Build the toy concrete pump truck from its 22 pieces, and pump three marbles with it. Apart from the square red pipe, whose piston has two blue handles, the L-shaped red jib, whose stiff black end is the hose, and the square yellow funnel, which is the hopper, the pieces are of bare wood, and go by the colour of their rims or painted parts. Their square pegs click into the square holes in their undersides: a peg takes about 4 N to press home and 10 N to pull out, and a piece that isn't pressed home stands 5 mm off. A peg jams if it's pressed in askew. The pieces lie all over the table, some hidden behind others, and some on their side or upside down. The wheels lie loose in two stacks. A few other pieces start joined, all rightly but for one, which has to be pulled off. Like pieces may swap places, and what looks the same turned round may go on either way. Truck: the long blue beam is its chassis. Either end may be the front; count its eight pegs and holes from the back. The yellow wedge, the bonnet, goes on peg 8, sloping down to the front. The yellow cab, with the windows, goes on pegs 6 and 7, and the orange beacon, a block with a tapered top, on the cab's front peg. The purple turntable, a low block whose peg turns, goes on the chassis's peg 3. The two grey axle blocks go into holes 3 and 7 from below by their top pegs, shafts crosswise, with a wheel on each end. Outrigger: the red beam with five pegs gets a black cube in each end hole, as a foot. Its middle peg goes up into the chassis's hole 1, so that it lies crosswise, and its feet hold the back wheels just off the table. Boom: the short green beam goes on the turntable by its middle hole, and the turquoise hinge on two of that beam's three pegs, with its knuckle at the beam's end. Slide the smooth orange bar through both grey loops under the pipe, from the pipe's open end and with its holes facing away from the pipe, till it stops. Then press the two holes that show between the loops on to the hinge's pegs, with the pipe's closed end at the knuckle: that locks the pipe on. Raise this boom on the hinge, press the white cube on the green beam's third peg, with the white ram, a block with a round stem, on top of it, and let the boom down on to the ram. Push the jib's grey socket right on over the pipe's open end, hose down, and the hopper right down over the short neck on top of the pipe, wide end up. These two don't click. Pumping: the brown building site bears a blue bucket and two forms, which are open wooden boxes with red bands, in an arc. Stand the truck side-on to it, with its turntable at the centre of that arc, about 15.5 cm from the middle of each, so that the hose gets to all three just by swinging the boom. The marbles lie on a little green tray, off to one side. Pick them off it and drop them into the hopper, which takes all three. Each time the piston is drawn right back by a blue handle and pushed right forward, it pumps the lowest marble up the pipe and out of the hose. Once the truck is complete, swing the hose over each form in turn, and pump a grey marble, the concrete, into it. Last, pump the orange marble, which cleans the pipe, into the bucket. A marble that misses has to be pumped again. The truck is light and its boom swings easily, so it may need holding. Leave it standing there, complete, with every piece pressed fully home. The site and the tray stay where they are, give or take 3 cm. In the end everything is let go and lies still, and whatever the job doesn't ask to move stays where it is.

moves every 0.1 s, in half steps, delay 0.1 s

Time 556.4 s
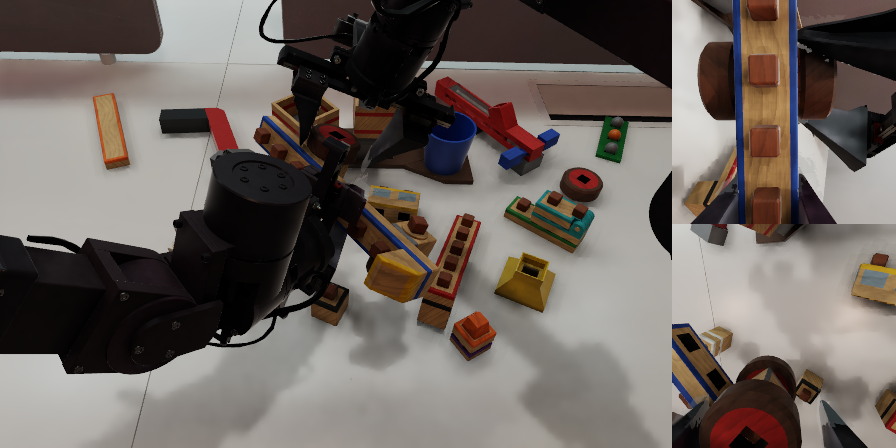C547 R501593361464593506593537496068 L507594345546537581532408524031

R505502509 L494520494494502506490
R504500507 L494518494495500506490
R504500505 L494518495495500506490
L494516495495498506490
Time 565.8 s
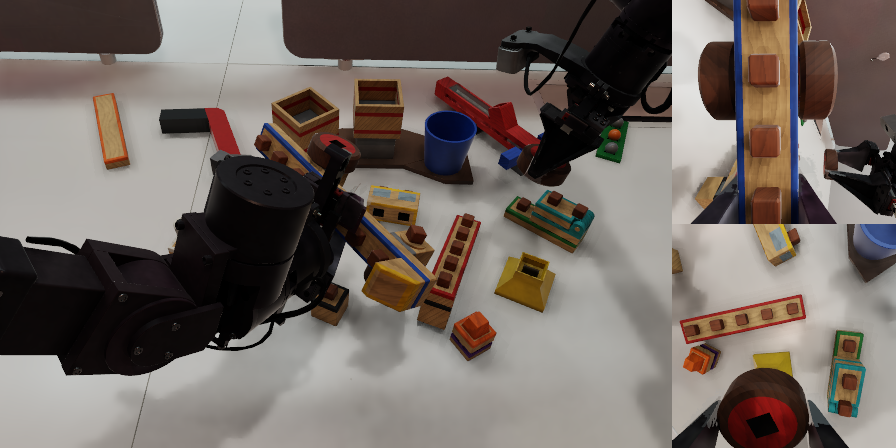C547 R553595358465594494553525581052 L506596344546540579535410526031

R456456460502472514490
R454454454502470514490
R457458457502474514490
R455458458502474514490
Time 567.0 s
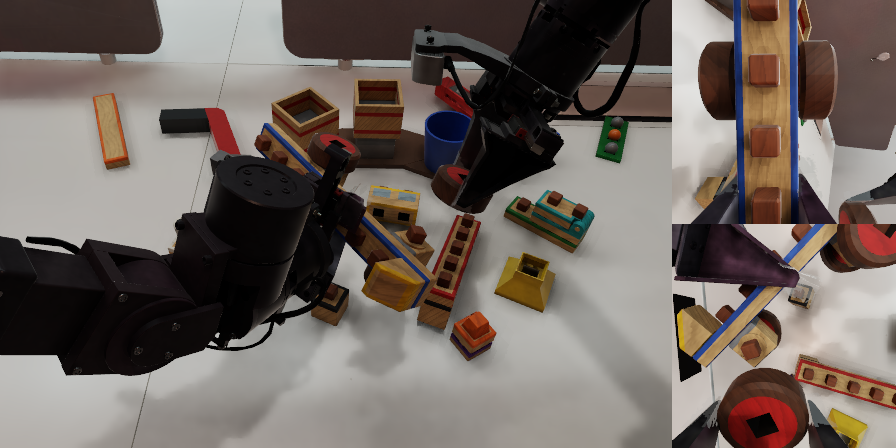C547 R527584338455586477512532594052 L506596344546540579535410526031

R475500487
R480498490
R484494490
R485494492
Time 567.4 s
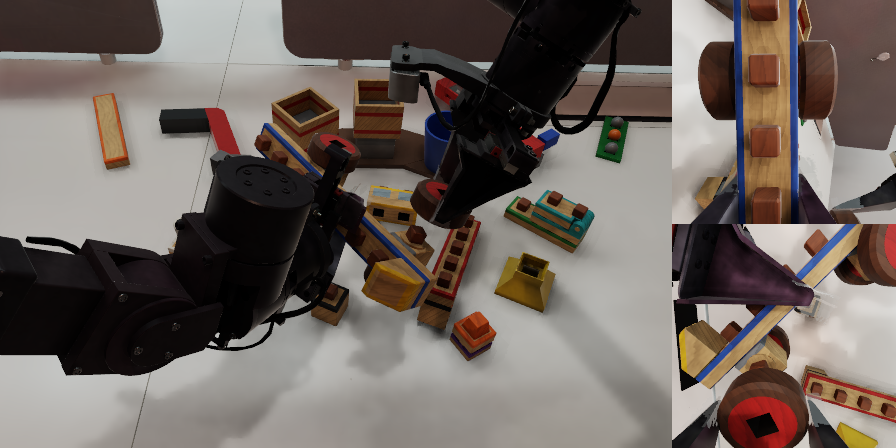C547 R523586336455586477512532594052 L506596344546540579535410526031

R489496493
R491500492
R492500494
R494496495
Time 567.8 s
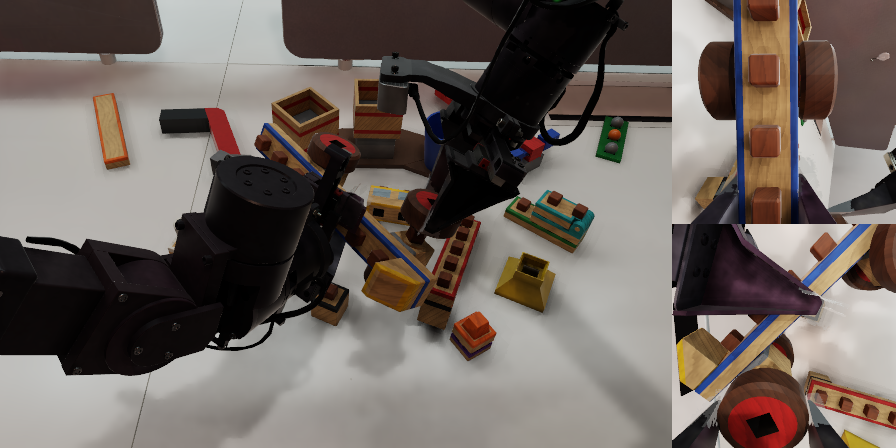C547 R521588335455586476512532594052 L506596344546540579535410526031

R497492499
R499488498
R499488498
R499488498
R499488498
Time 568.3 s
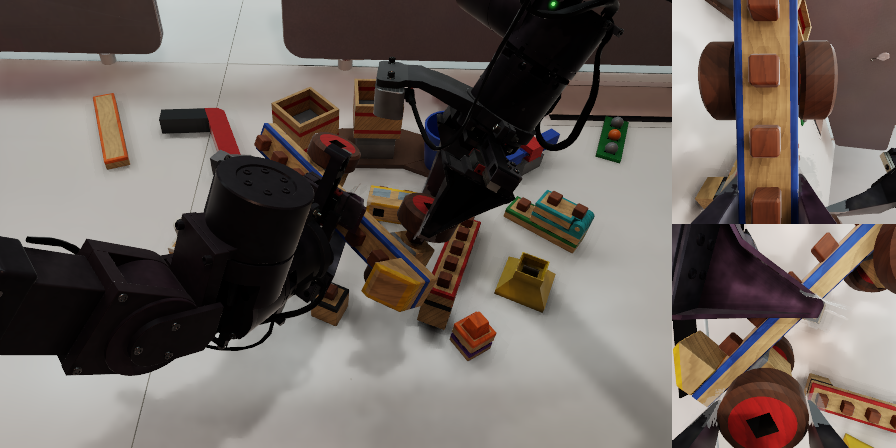C547 R521588334455586477512532594052 L506596344546540579535410526031

R499490498
R499494498
hold
hold
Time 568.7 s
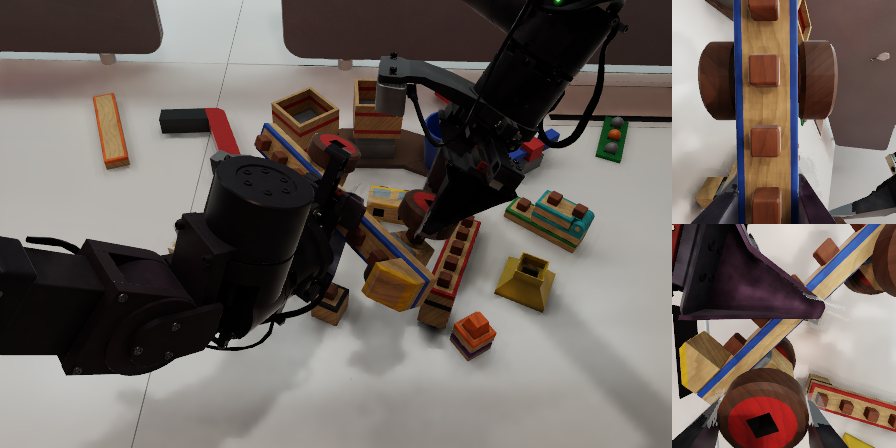C547 R521587334454586478512531594052 L506596344546540579535410526031

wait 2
R500500500 L502500499
R498502501
R498504501498500501490 L503500501
R499504503
R499506503 L501498504
R499508503 L503496503
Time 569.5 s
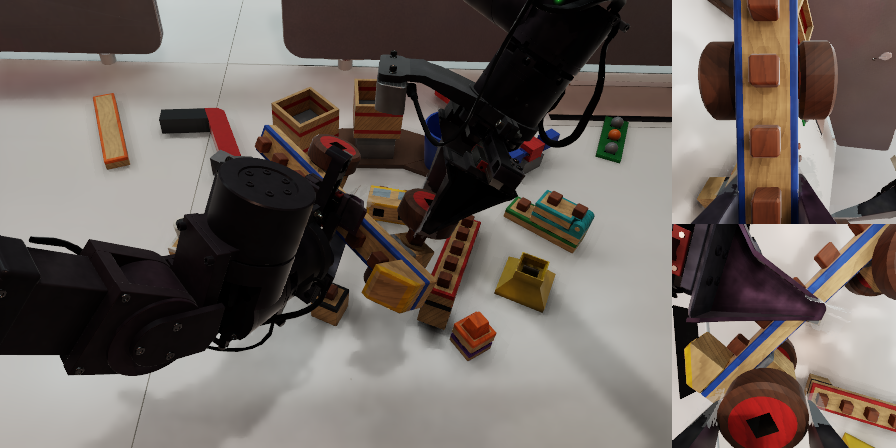C547 R521587334454586478512531594052 L507596344546541579535410526031

R499508503 L505496503
R499510503 L503494503
R499512503 L503494503
R499512503 L505494503
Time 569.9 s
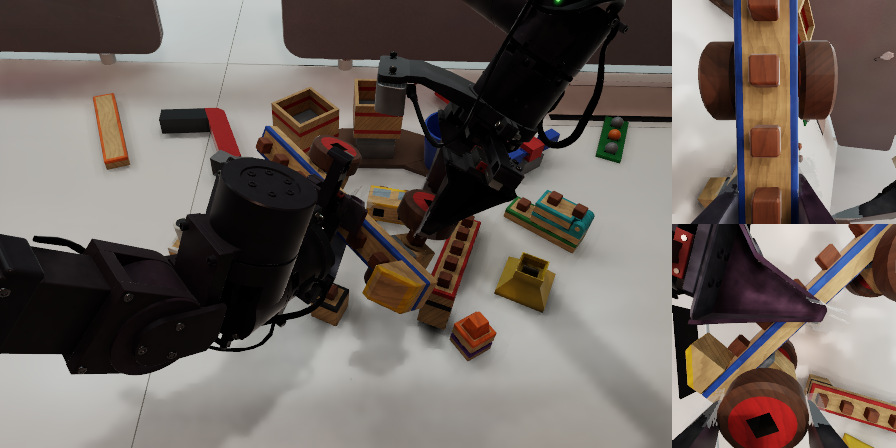C547 R521588334454586478512531594052 L507597344546541579535410526031

R499512503 L506494505
R499510503 L504494505
R499508503 L501496502
R499506503
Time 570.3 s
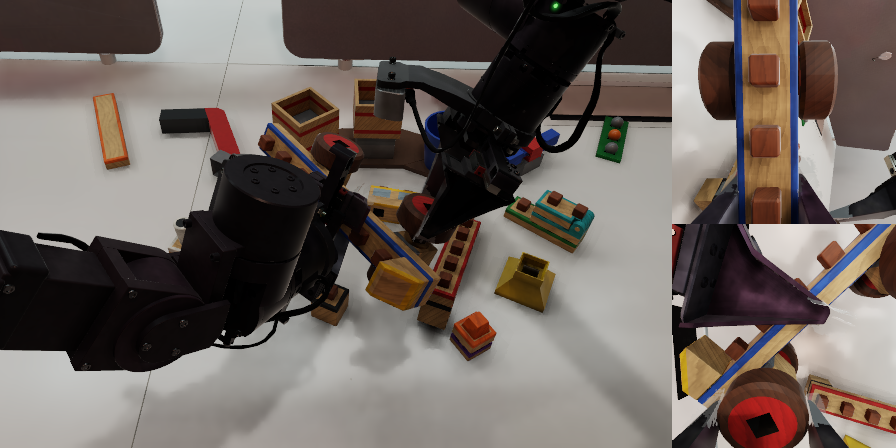C547 R521589334454586478512531594052 L507596345546540579535410526031

R499506503
R499506503
R499506503
R500504500
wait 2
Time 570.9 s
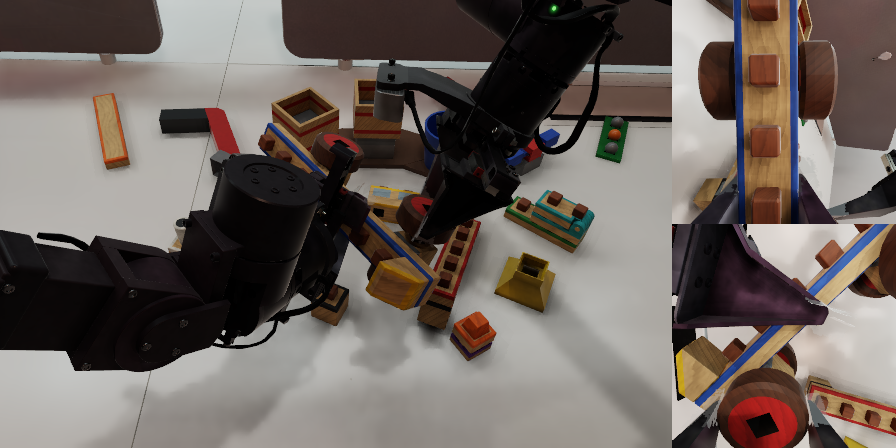C547 R521589335454586477512531594052 L507596345546540579535410526031

hold
R500502500497500499490
hold
R501502497
R500502500 L503498501
R500504500
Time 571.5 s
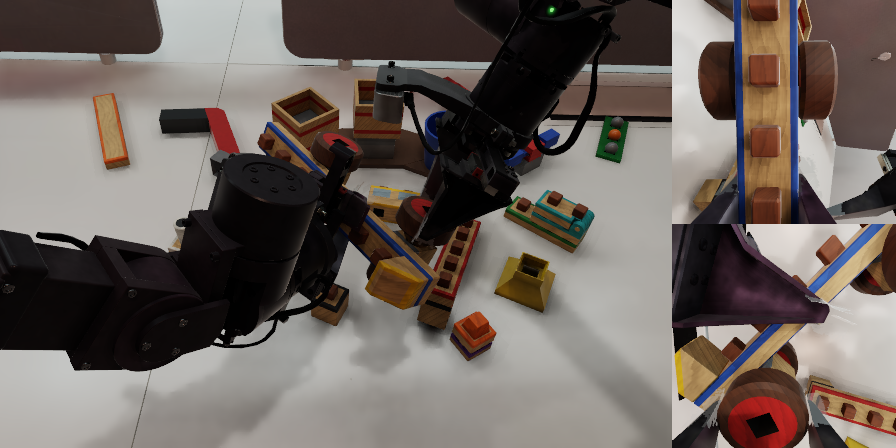C547 R521590334454586476512533594052 L507596345546540579535410526031

R500506500
R500504500
hold
hold
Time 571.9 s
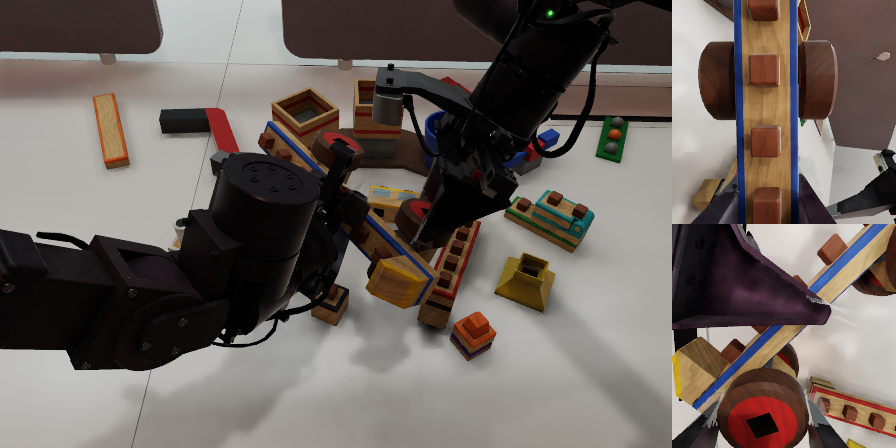C547 R521590334454586476512533594052 L507596345546540579535410526031

hold
R501504502 L503500501
R501506502 L503500503
R500506500
R500506500 L503498503
R498506501501500502490 L503496503
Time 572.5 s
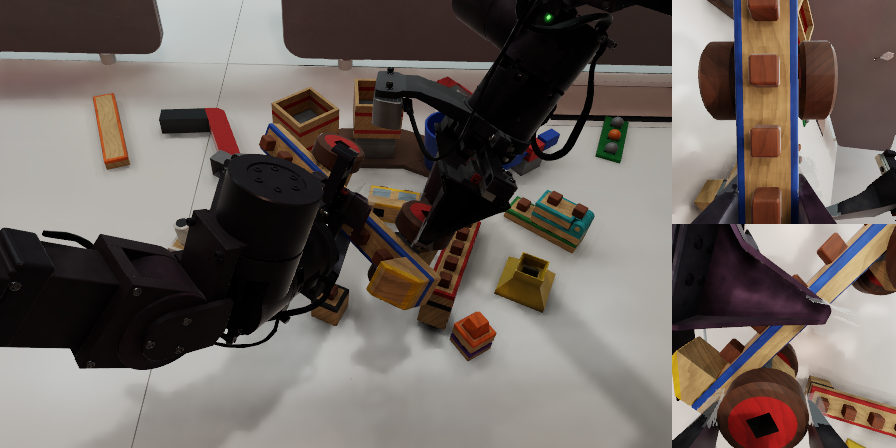C547 R521591334455586476512533594052 L508597345545541579536410526031

R498506501 L505492503
R498504501 L506490505
R500504500 L506488505
R499504498 L506488506503502495490
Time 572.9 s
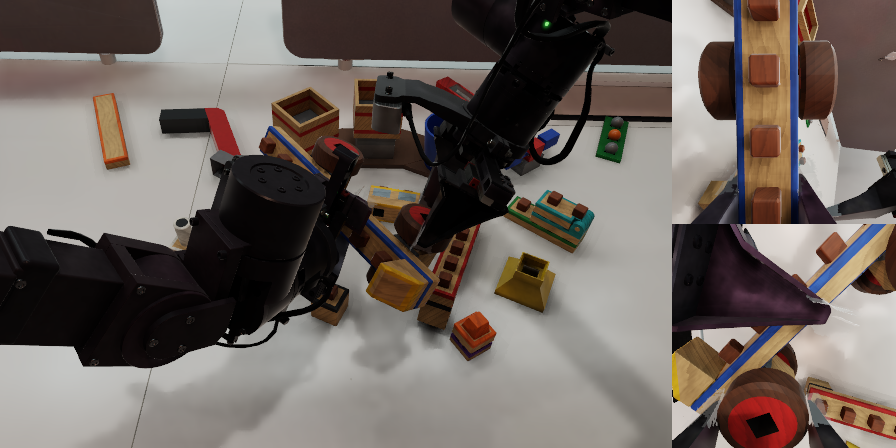C547 R521593335454586477513532594052 L507598345545542579537411527031

R499506498 L506486506505500494490
R497506499 L508484506505500494490
R497504499501500502490 L508482506505500494490
R497504499 L509480508504500492490
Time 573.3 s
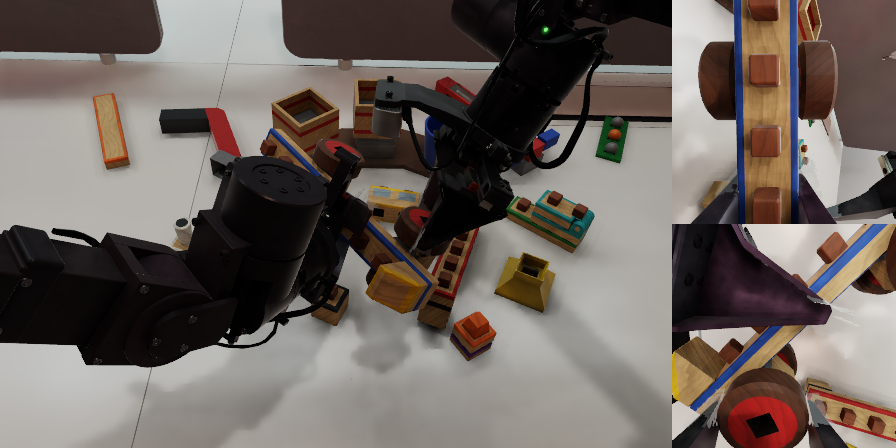C547 R521594335454586477513532594052 L507599345545543578538412527031

R497506499 L509480508504500492490
R497504499 L508480506504500492490
L508478506504500492490
L508478506506500492490
